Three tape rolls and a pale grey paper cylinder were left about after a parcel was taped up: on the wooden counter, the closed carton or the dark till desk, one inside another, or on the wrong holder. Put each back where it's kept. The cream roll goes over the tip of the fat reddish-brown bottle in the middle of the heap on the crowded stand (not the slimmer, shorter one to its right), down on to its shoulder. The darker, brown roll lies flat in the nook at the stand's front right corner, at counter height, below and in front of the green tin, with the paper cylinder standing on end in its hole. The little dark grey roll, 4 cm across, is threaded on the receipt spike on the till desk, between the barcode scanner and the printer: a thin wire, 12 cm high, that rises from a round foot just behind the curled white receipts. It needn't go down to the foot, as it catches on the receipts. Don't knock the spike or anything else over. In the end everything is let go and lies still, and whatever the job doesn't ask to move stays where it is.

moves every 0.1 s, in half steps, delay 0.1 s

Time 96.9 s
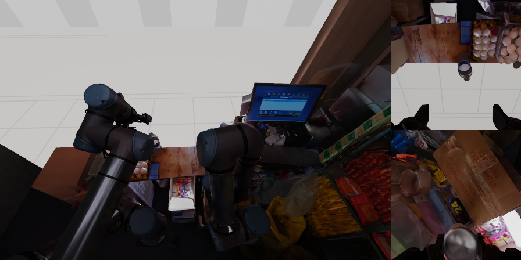C551 R535756354517590540455543422047 L434640374500588548400502498087

R604486510468470482490
R607486503466468484490
R607486497467466488490
R606486489467464490490
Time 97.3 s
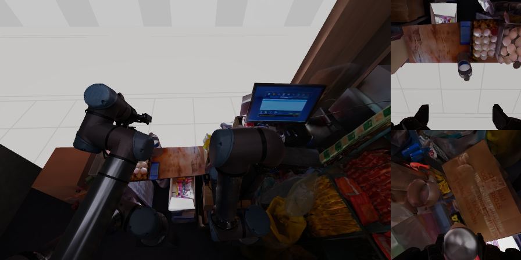C551 R547755355519594529468534412047 L434640374500588548400502498087

R603486483468464494490
R598486478469466498490
R591486474471466500490
R582486471474468503490
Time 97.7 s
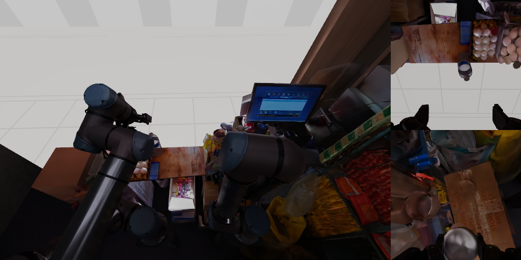C551 R560753353518596520483523404047 L434640374500588548400502498087

R573488469478470504490
R563488469481472506490
R553490471485474505490
R543492473487478505490
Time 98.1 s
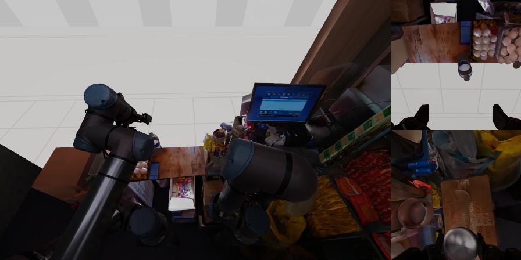C551 R568752350514598513494514401047 L434640374500588548400502498087

R533494479491482504490
R523496483493488504490
R514498489496492503490
R507498494
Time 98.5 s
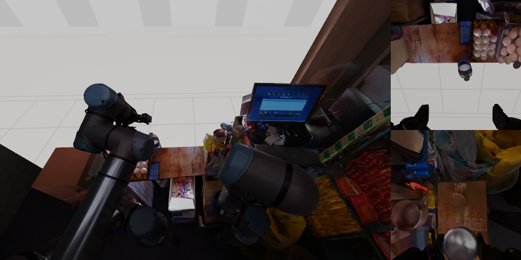C551 R572751347512599510501510400047 L434640374500588548400502498087

R504498497
hold
hold
hold
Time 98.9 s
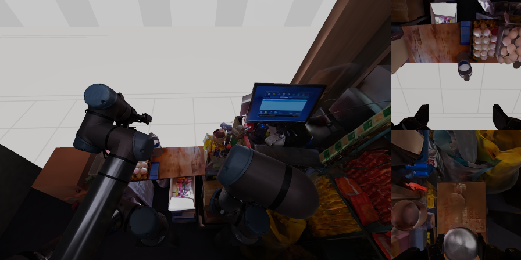C551 R573751347511599510502509400047 L434640374500588548400502498087

hold
R513492532504490497490
R538474607510468488490
R559456682518446480490
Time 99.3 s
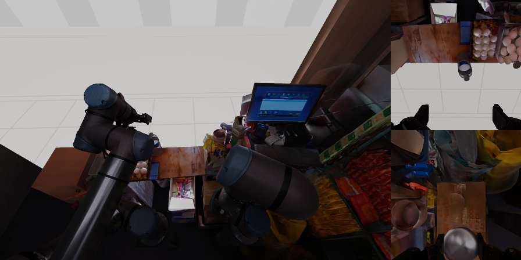C551 R573750349512599510504510401047 L434640374500588548400502498087

R562452704520442476490
R548462666516452480490
R531476612511468485490
R517486564507482493490
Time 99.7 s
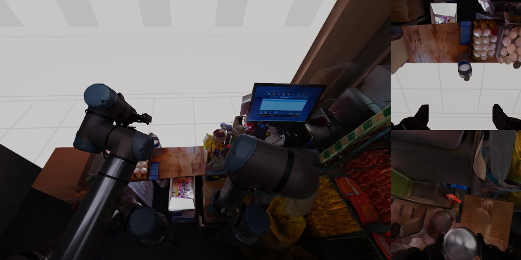C551 R580745370517596521527516405047 L434640374500588548400502498087

R508494531503492495490
R503496516
R502498508
R501500504
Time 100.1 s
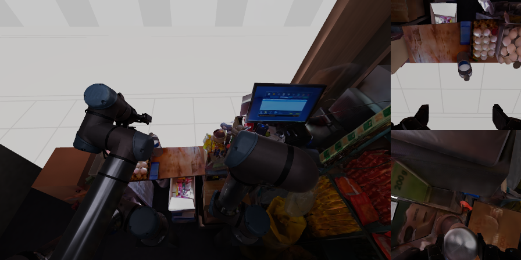C551 R581744374518596523531516406047 L434640374500588548400502498087

hold
hold
hold
hold
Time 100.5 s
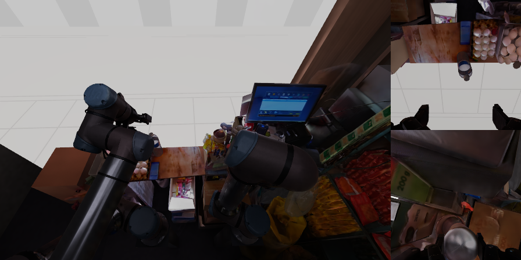C551 R581745374518596523531516406047 L434640374500588548400502498087

hold
R500504510
R500510520
R501510524498500500490
R502516530
R502522530
R501522524498500500490
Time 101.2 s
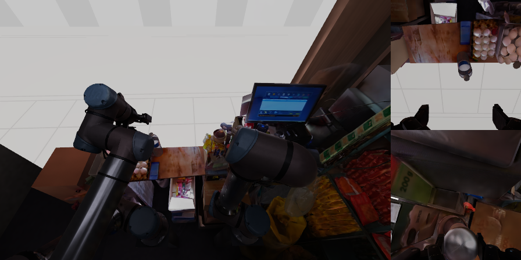C551 R581746377518596522530516406047 L434640374500588548400502498087

R500528520
R499534515
R500532510
R500536510
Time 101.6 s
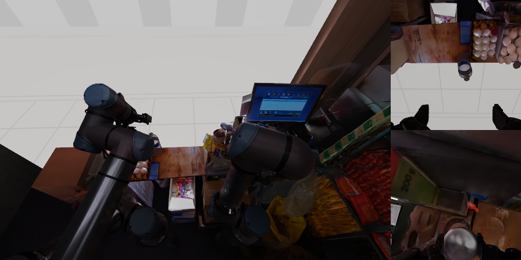C551 R581750379518596521530515406047 L434640374500588548400502498087

R500538508
R500534508
R500536508
R500540508
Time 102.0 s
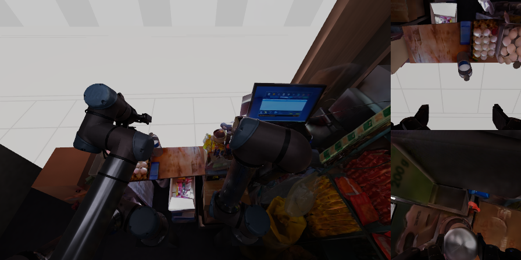C551 R581754380518596521530515406047 L434640374500588548400502498087

R499534506
R499538506
R499540506
R499534506
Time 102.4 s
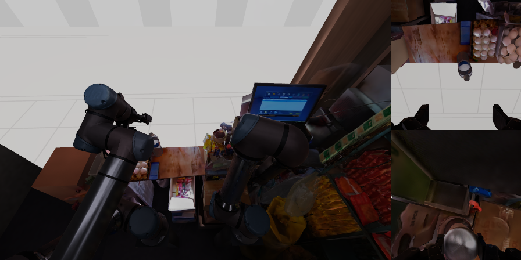C551 R581758381518596521530515406047 L434640374500588548400502498087

R499530506
R499524506
R499518504
R501512504
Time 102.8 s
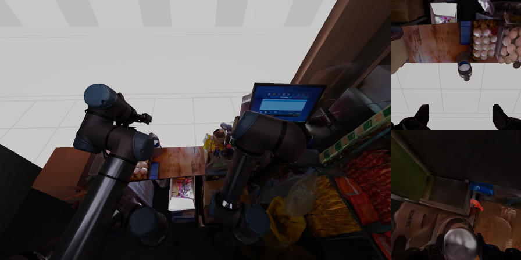C551 R581762381518596521530515406047 L434640374500588548400502498087

R500508502500498500514
R500506500498498500511
R498506498498498500511
R497504496498500500511
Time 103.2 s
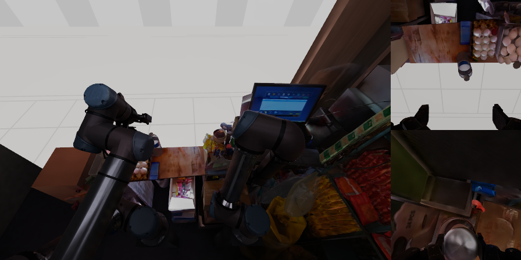C551 R581763381518596521531515406055 L434640374500588548400502498087

R500502500498500500506
hold
hold
hold
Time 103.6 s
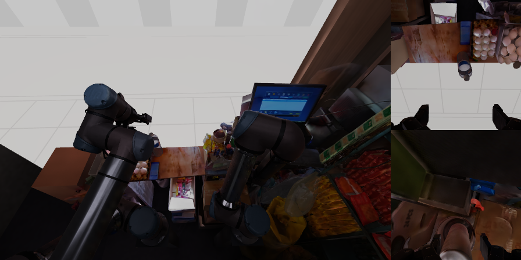C551 R581763381518596521531515406058 L434640374500588548400502498087

hold
hold
hold
hold
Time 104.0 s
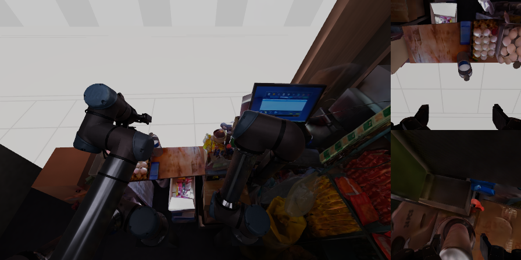C551 R581763382518596521531515406058 L434640374500588548400502498087

R500488498
R499476496
R501470494
R500464488
R501460484
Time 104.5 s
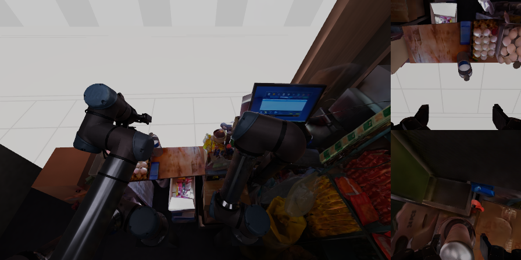C551 R581759381518596521531515406058 L434640374500588548400502498087

R500460482
R502460477
R501462473
R500462471
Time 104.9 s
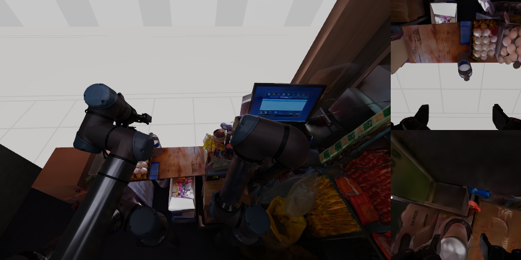C551 R581755379518596521531515406058 L434640374500588548400502498087

R500466471
R500466471500500500530
R501464473500500500530
R501462473500500500530
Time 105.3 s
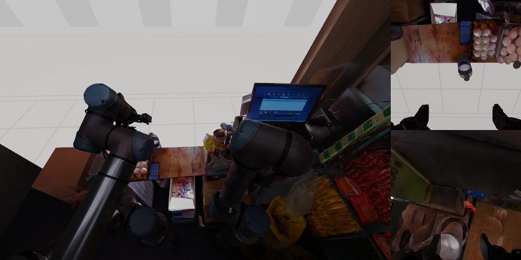C551 R582751376518596521531515406059 L434640374500588548400502498087

R501460473500500500529
R501460473500500500513
R501458473
R500468480
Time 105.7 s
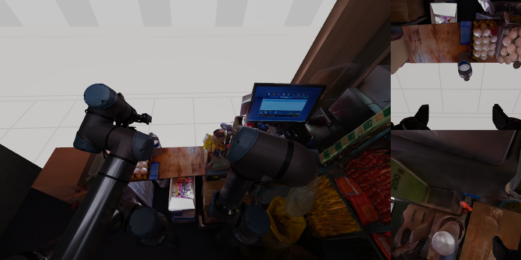C551 R582746373518596521531515406088 L434640374500588548400502498087

R499478484
R498488490
R499496494
R499498496
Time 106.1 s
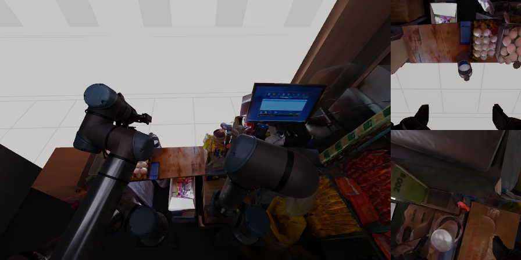C551 R582743372518596521531515406088 L434640374500588548400502498087

hold
hold
hold
hold
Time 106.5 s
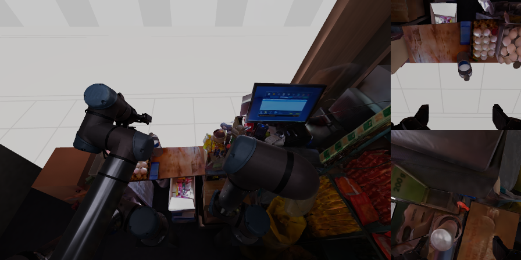C551 R582743371518596521531515406088 L434640374500588548400502498087

hold
hold
hold
hold
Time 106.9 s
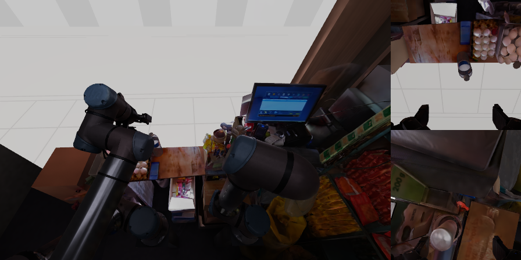C551 R582743371518596521531515406088 L434640374500588548400502498087

hold
hold
hold
hold
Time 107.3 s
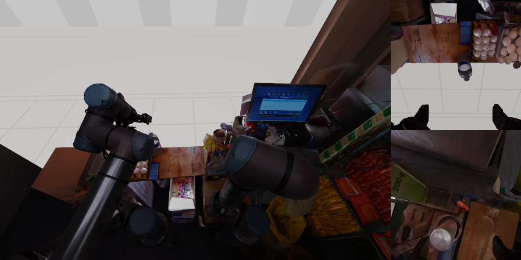C551 R582743371518596521531515406088 L434640374500588548400502498087

hold
hold
hold
hold
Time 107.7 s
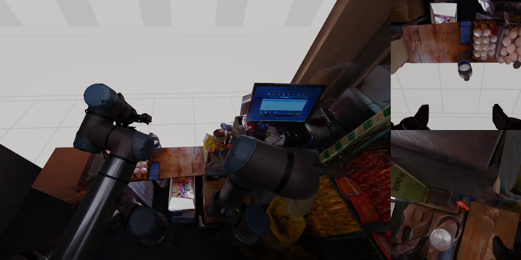C551 R582743371518596521531515406088 L434640374500588548400502498087

done
